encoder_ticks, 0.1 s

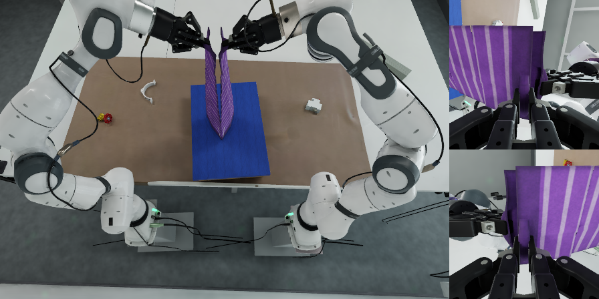R joints 91 -28 -48 -97 36 118 32, 401 -1 623, -9 92 -38, -4 -38 -92, 12. L joints -87 -34 38 -97 -16 116 -52, 399 66 628, 10 -84 -53, 14 -52 84, 12. Camera -197 -1 1182, 40 0 -92, 2 -100 1
3084,1732,1505,948,2455,3394,2416,12,1057,1663,2480,941,1862,3370,1459,12

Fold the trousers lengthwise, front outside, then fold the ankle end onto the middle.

3149,1793,1443,1041,2501,3343,2392,0,1031,1643,2502,974,1842,3323,1506,0
